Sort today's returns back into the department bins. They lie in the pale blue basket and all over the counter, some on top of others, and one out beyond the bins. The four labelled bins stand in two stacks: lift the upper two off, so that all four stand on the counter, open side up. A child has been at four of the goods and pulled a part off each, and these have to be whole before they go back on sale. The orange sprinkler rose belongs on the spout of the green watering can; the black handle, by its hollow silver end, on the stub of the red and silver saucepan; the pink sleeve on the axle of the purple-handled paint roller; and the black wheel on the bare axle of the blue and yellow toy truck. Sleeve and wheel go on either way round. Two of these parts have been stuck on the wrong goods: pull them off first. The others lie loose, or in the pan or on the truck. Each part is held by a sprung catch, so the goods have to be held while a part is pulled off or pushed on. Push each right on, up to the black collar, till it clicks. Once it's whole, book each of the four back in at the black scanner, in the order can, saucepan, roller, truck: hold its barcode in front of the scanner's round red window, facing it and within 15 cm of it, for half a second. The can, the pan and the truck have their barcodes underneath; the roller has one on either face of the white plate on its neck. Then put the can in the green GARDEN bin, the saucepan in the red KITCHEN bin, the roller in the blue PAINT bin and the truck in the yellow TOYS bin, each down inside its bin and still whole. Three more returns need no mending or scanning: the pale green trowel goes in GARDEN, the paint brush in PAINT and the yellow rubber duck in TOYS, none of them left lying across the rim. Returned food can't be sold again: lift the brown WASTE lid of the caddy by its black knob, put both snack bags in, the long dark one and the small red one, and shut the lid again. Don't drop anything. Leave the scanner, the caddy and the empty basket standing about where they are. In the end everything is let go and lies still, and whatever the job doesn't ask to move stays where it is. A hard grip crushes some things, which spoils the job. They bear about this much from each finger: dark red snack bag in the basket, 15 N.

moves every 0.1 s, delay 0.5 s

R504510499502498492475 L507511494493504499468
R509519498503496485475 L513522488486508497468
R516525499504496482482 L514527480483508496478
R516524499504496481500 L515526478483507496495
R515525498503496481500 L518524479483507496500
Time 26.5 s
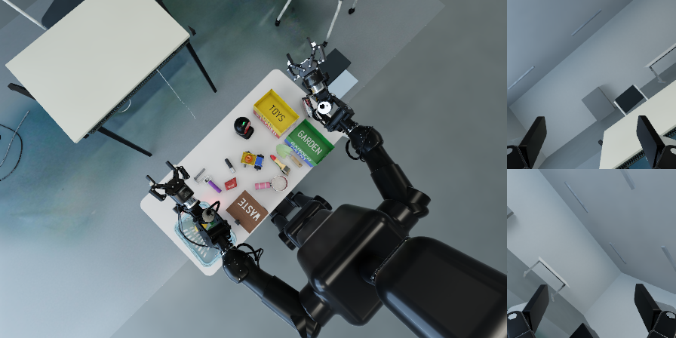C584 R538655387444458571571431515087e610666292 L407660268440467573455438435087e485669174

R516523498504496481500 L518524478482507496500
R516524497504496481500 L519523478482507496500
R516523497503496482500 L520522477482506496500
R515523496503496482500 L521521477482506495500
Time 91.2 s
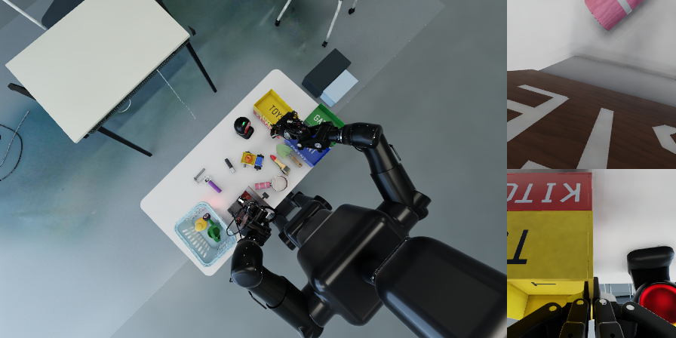C584 R525738335456577546428500431004e594642292 L488744229481597514419476553055e493625195

L501473499
L499475502
L499488502
L500497500e505495502
R500493499 Le506496504
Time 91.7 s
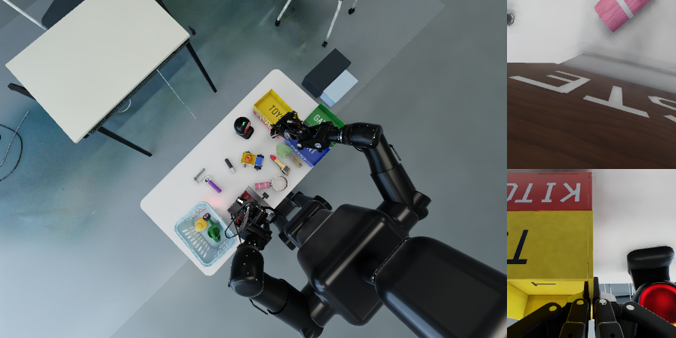C584 R525738335456577546428500431004e594642292 L488737229481597514418476553055e494619193

R500486499
R499482501 L502499499
R498485504 L502500499
R498488504
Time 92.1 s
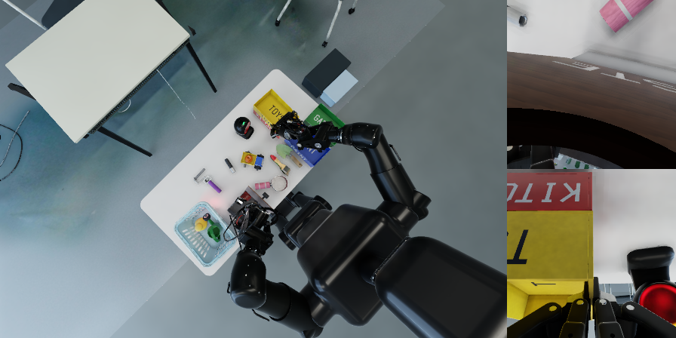C584 R525738335456577546428500431004e594642292 L488730230481597515418476552055e495614190

R499488503
R498487503
R498487503 Le506497504
R498488503 Le506497504
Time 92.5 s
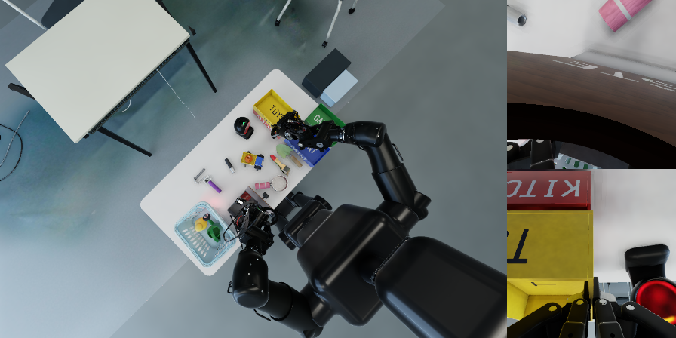C584 R526735334456578545428500430004e595639293 L488730229481597515418476553055e496613191

R498487503
R498490503
R498493503
R499495502
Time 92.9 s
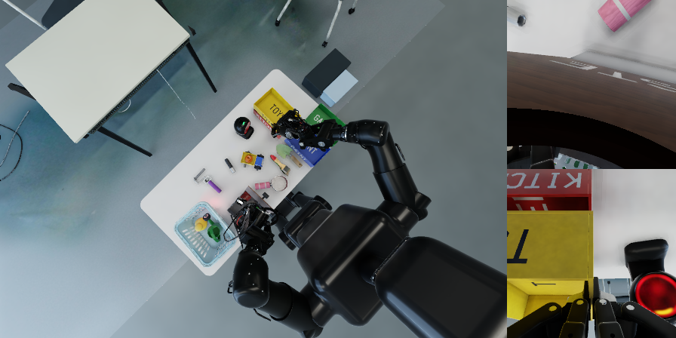C584 R526732334456578545428500430004e595637293 L488730229481597515418476552055e496613191

R499495502
R498495503
R498496502
R499498501
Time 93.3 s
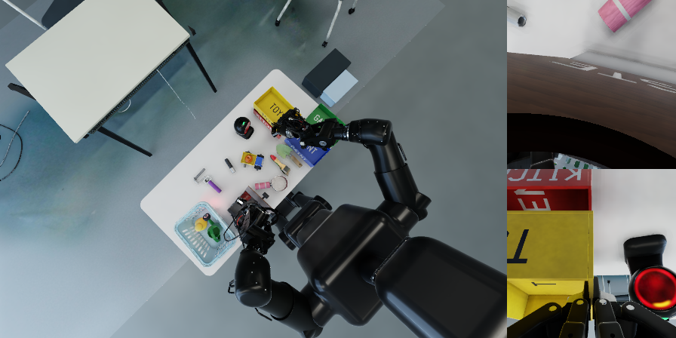C584 R526729334456578545428500431004e596635293 L488730229481597515419476553055e497612192

hold
hold
hold
R510498509 L504485501500501498500
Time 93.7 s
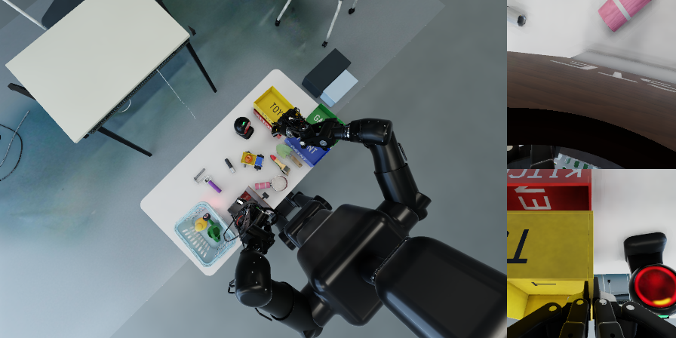C584 R525728335456578545428500431004e596635293 L488730229481597515418476553055e497612192

R520497518500499500497 L507471502500503495500
R528497526501499499497 L506462504502504494500
R520498518 L502473503502502497500
R519498517501500499497 L504473504502502497500
R522497519 L509469503501503495500
R528497525501499499497 L508463505502503494500e511476481
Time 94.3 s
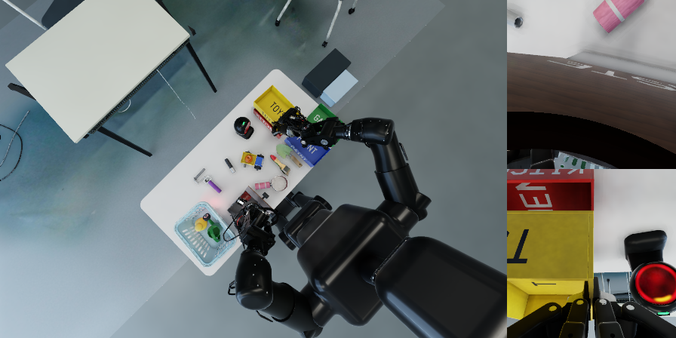C584 R527728337455577545428499430004e598634294 L490727229484598514419479554055e498610191

R519497518 L504475504502502496500e511483489
R521499517 L505475506503502497500
R526501520499499499497 L512471506502503495500
R532501525 L513468508503504494500
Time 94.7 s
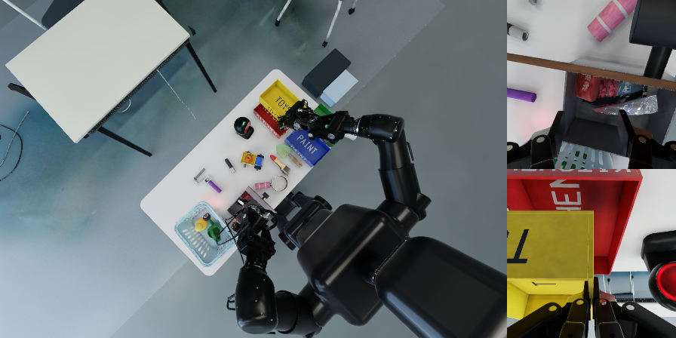C584 R535726344455577545430500429004e604633296 L493715230491598515420484558055e499602184

R531505525501500499497 L511475510503504495500
R531510523 L513482510503503495500
R529512520 L512488509502503496500
R520516514500500499497 L519495513502504493500
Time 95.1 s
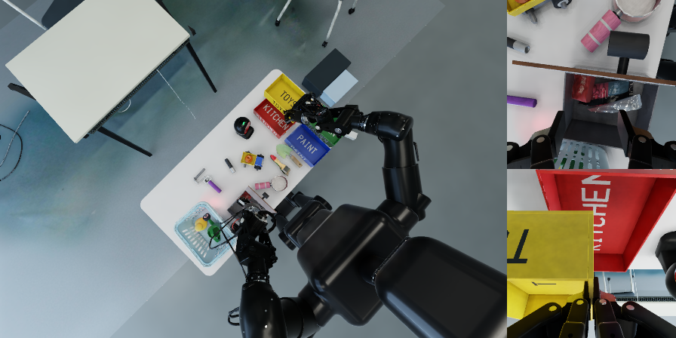C584 R543725351454577544431500428004e609632297 L497704231500599517421489561055e503595179

R513521508 L527501518502506491500
R508518502 L519504511501504494500
R504519498 L506503503
R500522499 Le494504499
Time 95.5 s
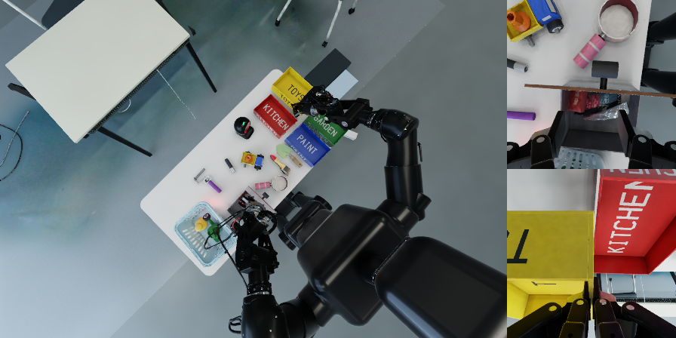C584 R553726360454577544432501427004e614634298 L503696234508598519424494565055e504593175

R501530497 Le493504498
R500532497
R501533496
R500533496
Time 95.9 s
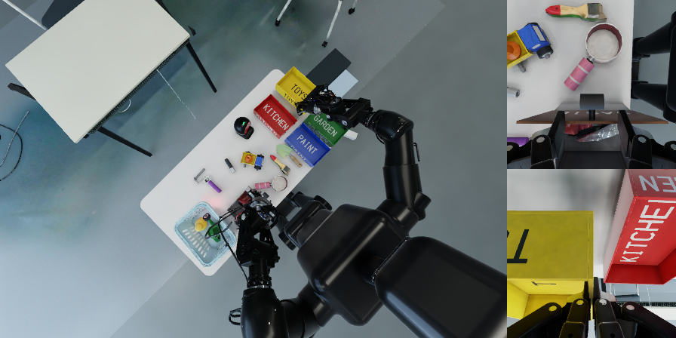C584 R558732364454577545431501427004e614639298 L510695238518596521427499569055e503594178

R501526496
R500519496
R500510497499500500516
R500505497499500500516
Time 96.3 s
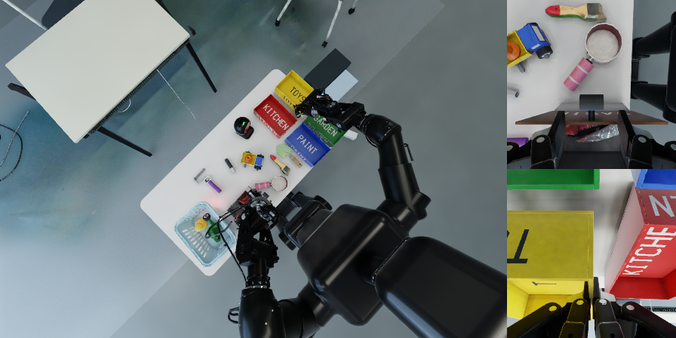C584 R558741365454577545432502427004e611647297 L511696238518596521428499569055e502595177

R500503498499499500513
R500503498
R501504497
R501505496
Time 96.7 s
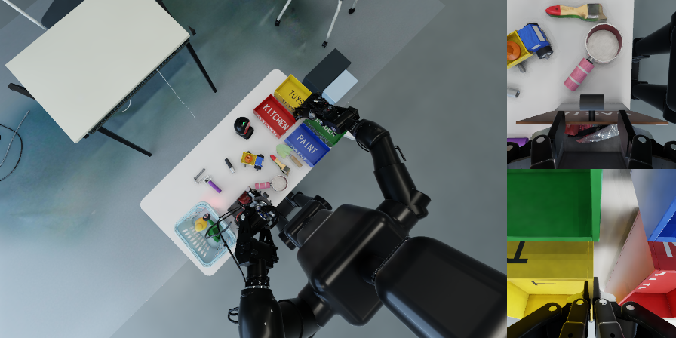C584 R558749364454577545432502427005e609655296 L511696239518596521427499569055e502595177

R502504497
R501502499
hold
R503491497
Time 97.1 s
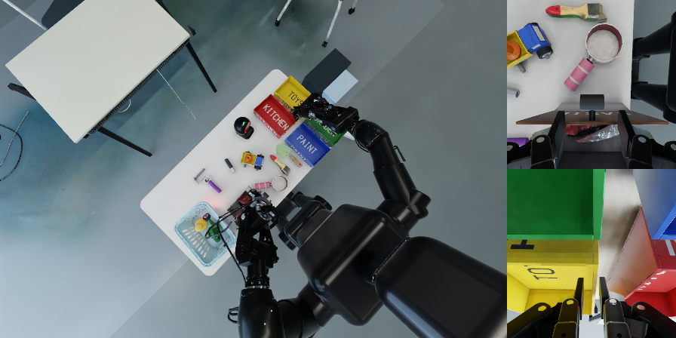C584 R558749365454577544432501427019e608656295 L511696239518596521427499569055e502595177

R506484494
R506478498
R504485501
R503488500
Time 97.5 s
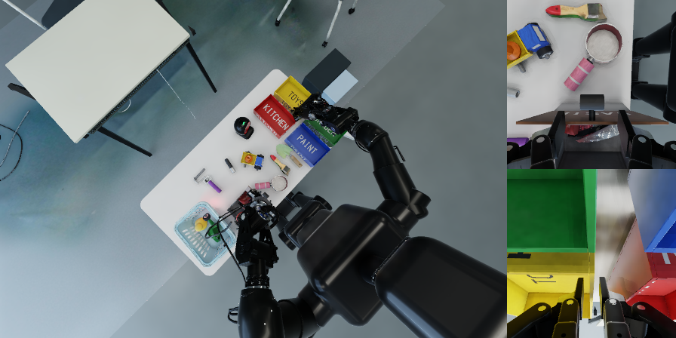C584 R558750364454577544432501427019e609655295 L511696239518596521427499569055e502595177

R503489500
R503488501
R503489501
R503490500
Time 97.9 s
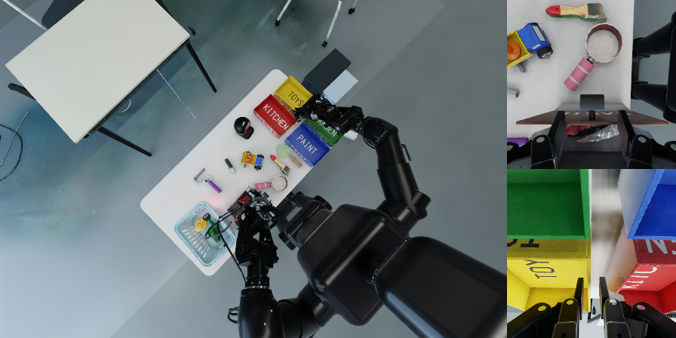C584 R559746361454578543432501426019e612649297 L511696239518596521427499569055e502595177

R502490500
R502491500
R502493501
R502495502
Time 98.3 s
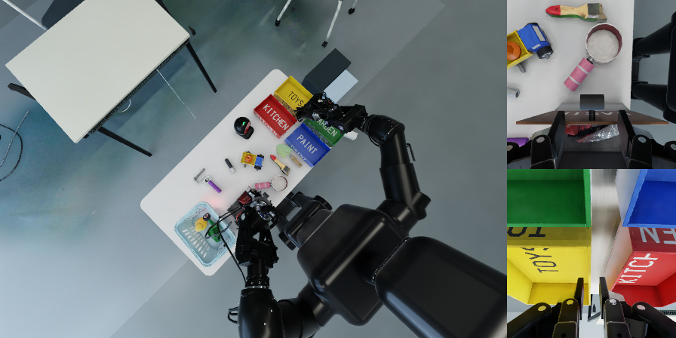C584 R561742360454578543432501426019e614645298 L511696239518596521427499569055e502595177

R501497502
R500498502
R500498502
R500498502
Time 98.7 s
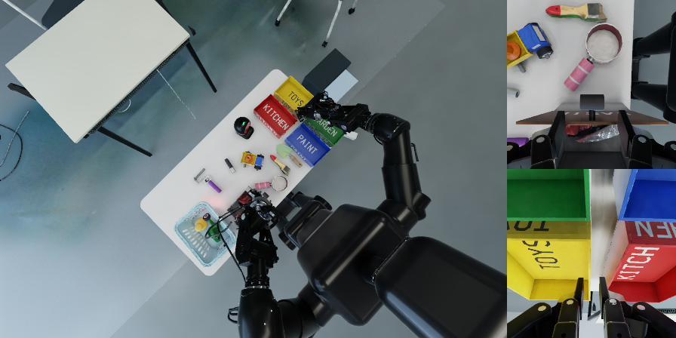C584 R561740359454578543432501426019e615642298 L511696239518596521427499569055e502595177

R500498502
hold
hold
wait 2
R494499486497500497527 L501505501
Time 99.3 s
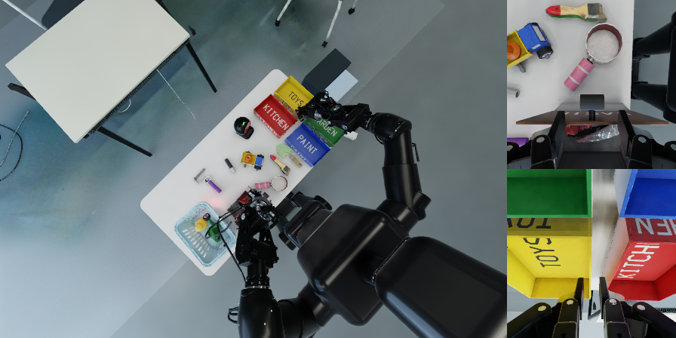C584 R561739359454577543432501426019e616641298 L511696239518596521427499569055e502595177

R488498472494500494527 L502510502
R482496467493498494518 L504512502
R481496467493498494505 L505512501
R482498465493499494500 L504512502
R482498465493498494500 L504512501
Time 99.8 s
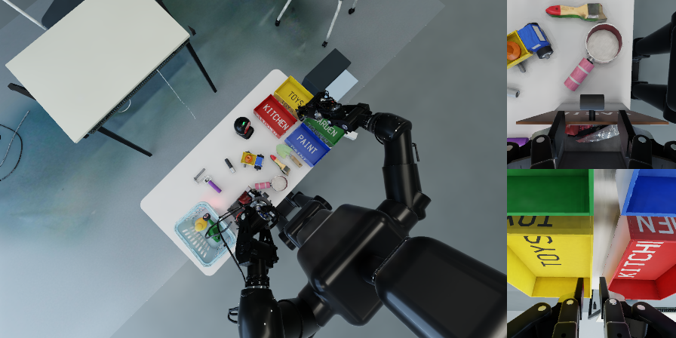C584 R562739359455578543432501427023e615641298 L510696239518596521427499569055e501595177

R482498465493498494500 L504510501
R482498464494498494500 L503508501
R482499464494498495500 L503506501e495507503
R483500464493498494500 L502504500499500499460e495505501
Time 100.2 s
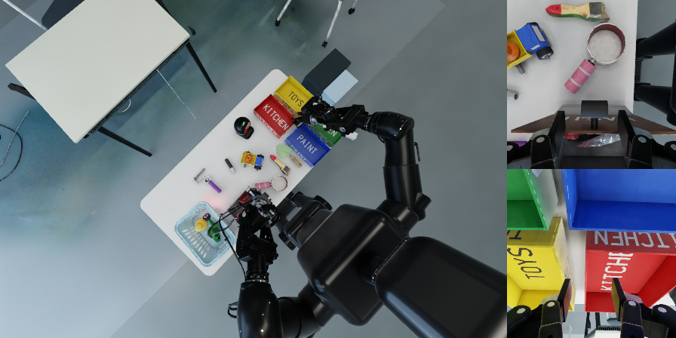C584 R557738347463586535432501427045e612635297 L511700240518596521427498568055e501597180

R485501464493498494500 L501502500500500499460
R484500465494498495500 L500500500500500500460
R485502464495498494500 L500500500500500500472
R485503462494498494500 L500500500500500500472
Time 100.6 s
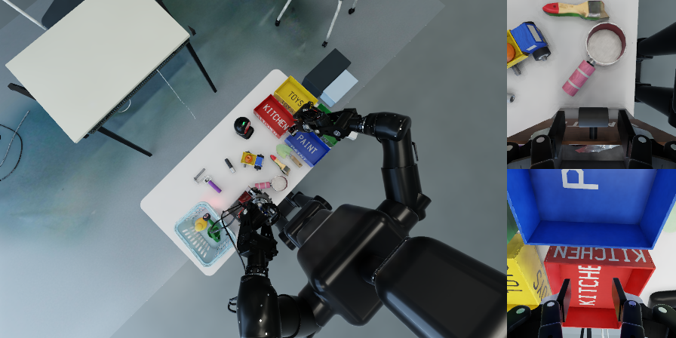C584 R552738334471592527433500426046e606632296 L512703240518596521427498569055e500599182

R486503462494498494500 L500500500500500500472
R487504465495499494500
R486506463494498495500
R487507464494498495500
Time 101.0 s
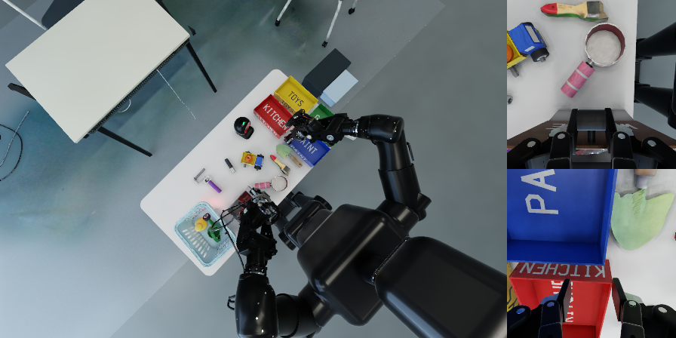C584 R547739320479596518433500425046e600631294 L512704240518596521427499569029e499600182

R490510465495498494500
R491513463494498494500
R491514463494499495500e474507482
R492520469495499496500e475512482 L490496489
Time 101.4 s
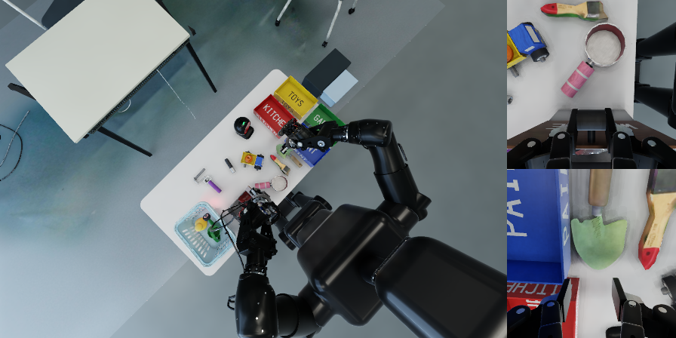C584 R543740307488599510434500425046e592632291 L512704240518596521427499569029e499600182

R492524475497498496500 L480491479
R497518483498499497500 L484493484
R501509490 L484496483
R501502497 L480497478
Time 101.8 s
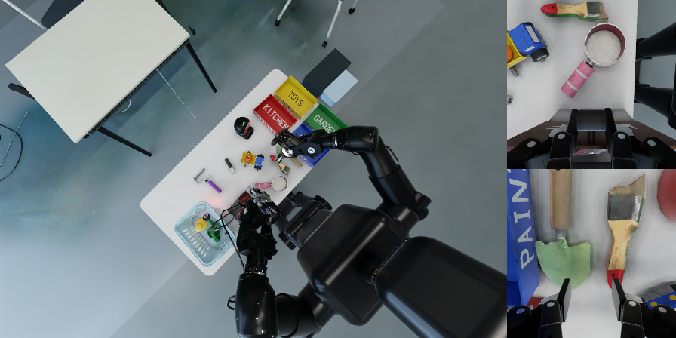C584 R540744293496600502434499424046e584635287 L512704240518596521427499569029e499600181

R501501498 L485497484
R501501498 L486501484
R501501498 L481503478e488505479
R501501498 L485502484e490504484
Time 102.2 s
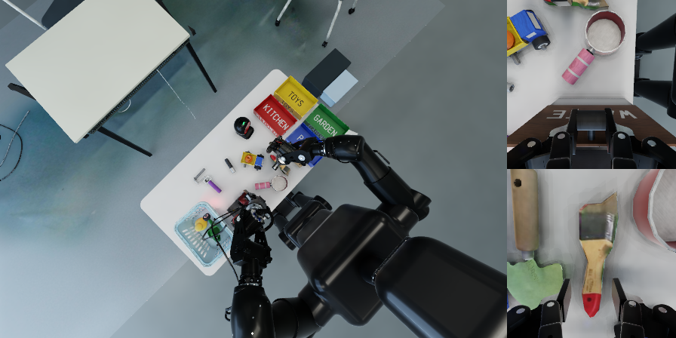C584 R537750286500600499435499424046e578640282 L507702234518596520427499569029e497598176

L487506486
Re496497496 L482511480500500500490
Re496497496 L486508485
R497499500 L488510486
